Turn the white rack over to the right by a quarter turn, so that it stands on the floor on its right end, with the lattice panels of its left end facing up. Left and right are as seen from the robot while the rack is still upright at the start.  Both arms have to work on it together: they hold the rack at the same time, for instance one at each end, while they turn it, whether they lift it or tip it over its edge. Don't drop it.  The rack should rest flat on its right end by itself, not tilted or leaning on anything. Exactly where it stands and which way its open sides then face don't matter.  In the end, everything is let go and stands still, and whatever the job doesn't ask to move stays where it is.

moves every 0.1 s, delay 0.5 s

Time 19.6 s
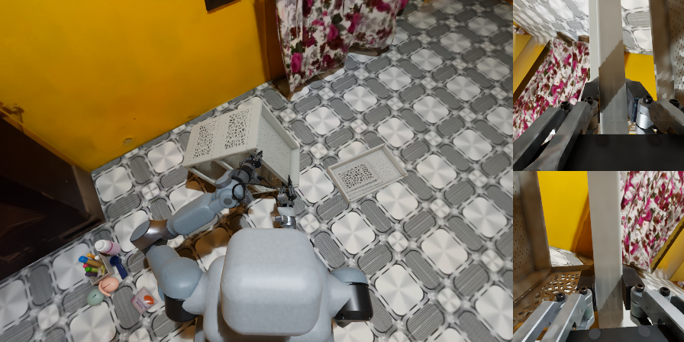C564 R534792385502492600586450495022e577764239 L501735388531548582413549505022e402736294

R500508508498502505490e502501514 L511501503502500504490
R501507509499502505490e505500517 L511501503502501504490
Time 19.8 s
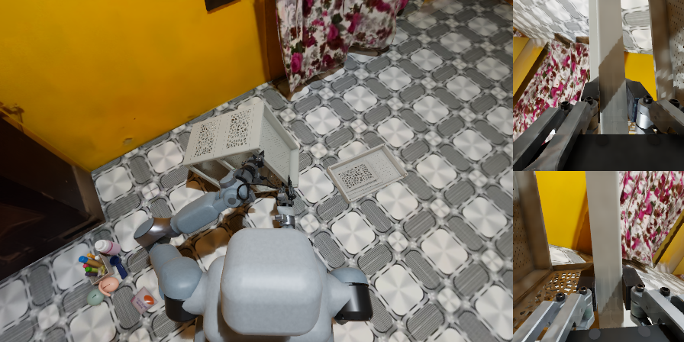C564 R535795387503494600588454495022e577764241 L503737389530549582411546505022e404736296

R499507509499501505490 L510501503502501504490
R499508508499501505490 L511501503502500505490
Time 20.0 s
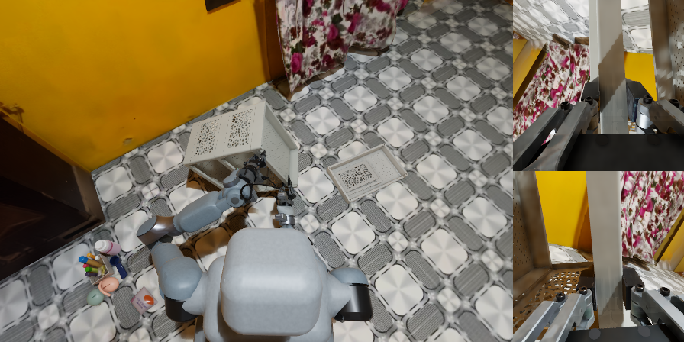C564 R534796387504495600589455494022e577765242 L504737389529550582410544505022e406737298

R500506507499501504490 L510500502502500504490
R500505508499501504490e502500512 L510500503502501503490
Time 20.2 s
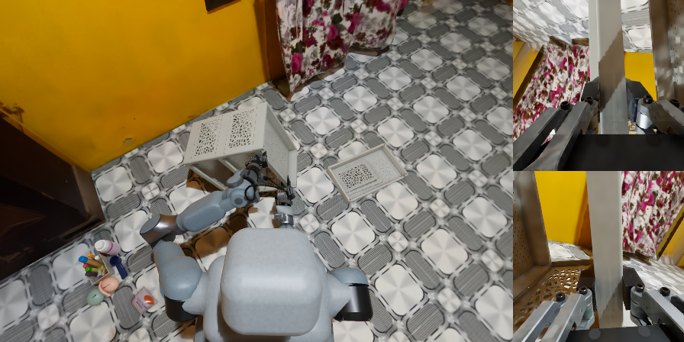C564 R534800388506498600591459494022e577765244 L506739390527551582409541504023e408737300

R499506508499501505490e503500514 L509501503502501503490
R498507508499501505490 L510502502502501504490
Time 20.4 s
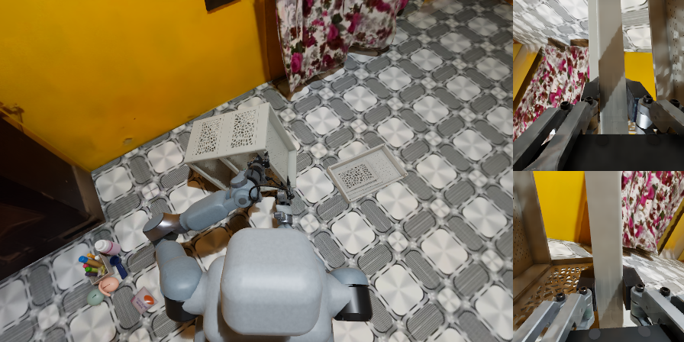C564 R534802389506500600592461495022e577765246 L507741391525551582408538504023e411738301

R498508507498501505490 L510502502502501504490
R497508507498501505490 L510503502502501505490
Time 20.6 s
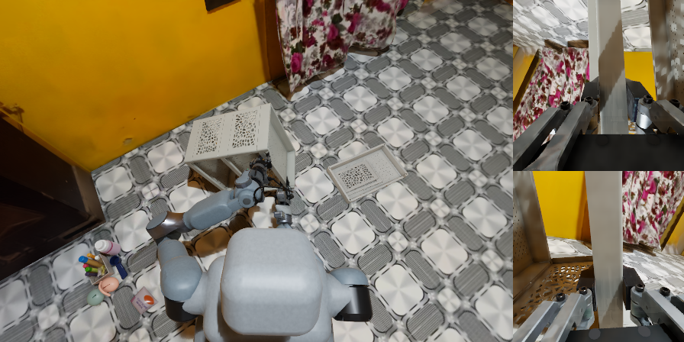C564 R533805390506502600593464495022e576765247 L509743391522552583406535504023e413738302

R498507508499501505490e501500513 L511503503502501504490
R498506508499501505490e503499515 L511502502502501504490
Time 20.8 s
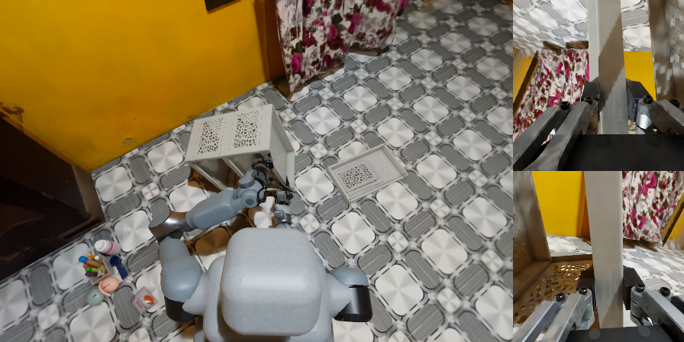C564 R533807391507504600594467495022e576765249 L510745392521552583406533504023e414738303

R497505508499500504490 L509502502502500504490
R496506507499500505490 L509503502502500504490
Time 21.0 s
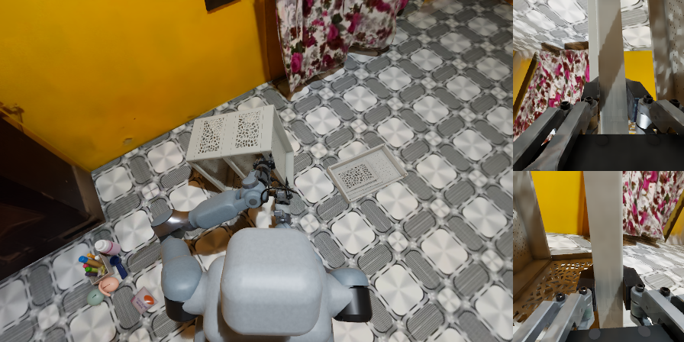C564 R533810391507506600595470495022e575765250 L511747392519552583404529504023e416739304

R495508506499500505490 L509505502501501504490
R495507507499501505490 L509505502501501504490
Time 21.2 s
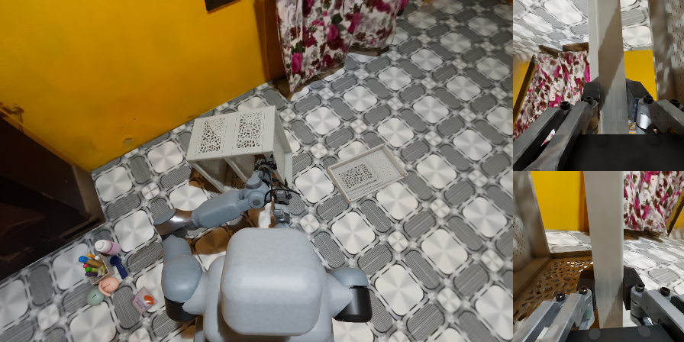C564 R532814391508509599596473495022e575765252 L513749392517553583403526504023e418739305

R496507508499501505490e500499514 L509504502502501504490
R496506508499501505490e502498516 L510504502502501504490
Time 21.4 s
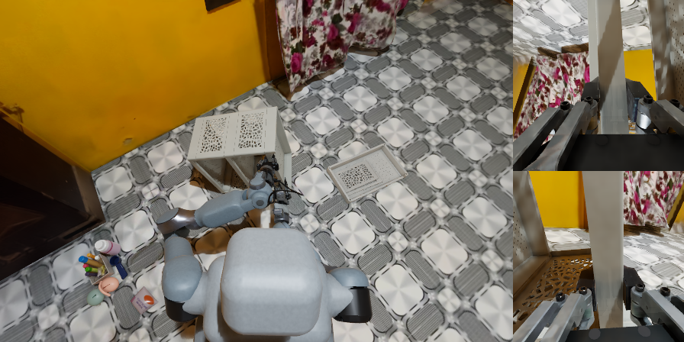C564 R532816392508511599597476495022e575765254 L514751393516553584403523503023e420739306

R495506508499500504490 L509504502502500504490
R496502506499500503490 L507500502501500503490e511505500
